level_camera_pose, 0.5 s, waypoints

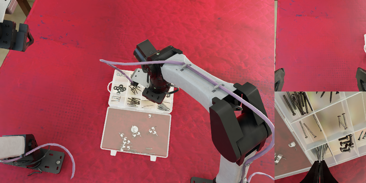R 67 749 328, 1 100 5, 49 -5 87, 1. L -339 523 402, 10 88 47, 98 0 -19, 90. Camera 840, 0 91 42, 100 0 0
R517687332501600505549495587001 L415631350510588547598500481090

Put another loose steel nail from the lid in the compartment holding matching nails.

R524690350501600500561499579000
